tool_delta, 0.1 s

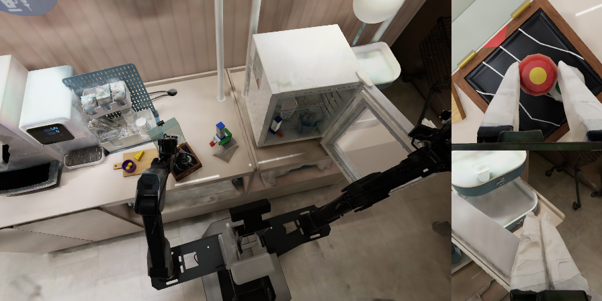R 650 643 408, 42 35 84, 89 -1 -45, 0. L -227 1043 482, 7 82 57, 99 0 -13, 37. Camera 1136, 0 90 43, 100 0 0

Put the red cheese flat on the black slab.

R500500500 L505501530500500500493
